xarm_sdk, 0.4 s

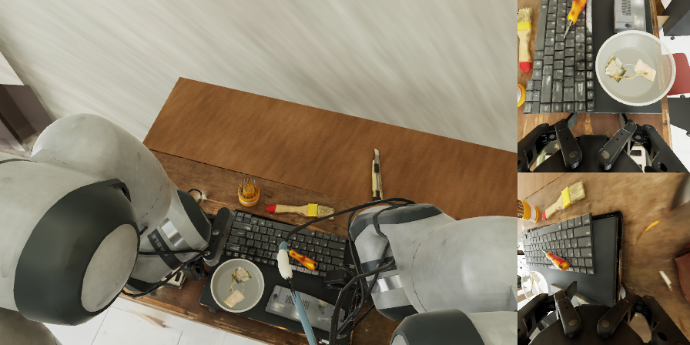R 351 -129 26, 1 43 -90, -3 -90 -43, 89. L 361 185 7, 0 -30 -96, -100 2 -1, 88. Camera 71 -8 941, 51 13 -85, 26 -97 0
right.set_servo_cartesian([351.3, -128.6, 26.1, -154.4, 0.2, -1.6])
right.set_gripper_position(850)
left.set_servo_cartesian([360.6, 185.3, 6.6, -179.6, -17.2, -91.2])
left.set_gripper_position(842)

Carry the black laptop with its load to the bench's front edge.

right.set_servo_cartesian([351.8, -109.6, 28.4, -152.1, 0.2, -1.3])
right.set_gripper_position(845)
left.set_servo_cartesian([361.3, 166.9, 5.7, -180.2, -18.8, -91.7])
left.set_gripper_position(841)
